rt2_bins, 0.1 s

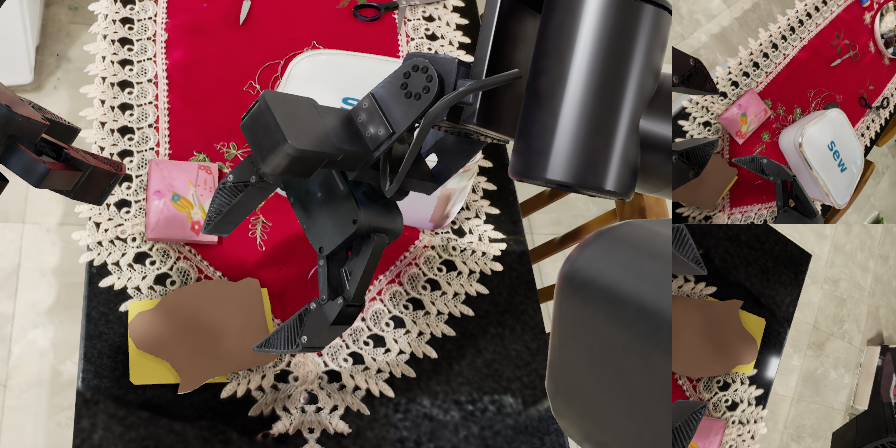R 321 123 47, -18 55 -82, 95 31 -1, 103. L 384 229 150, 37 -46 -81, -72 -69 6, 41. Camera 1 196 697, 50 -22 -84, -12 -98 18

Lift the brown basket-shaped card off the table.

0 126 133 119 128 128 128 0 128 128 128 128 128 128 156
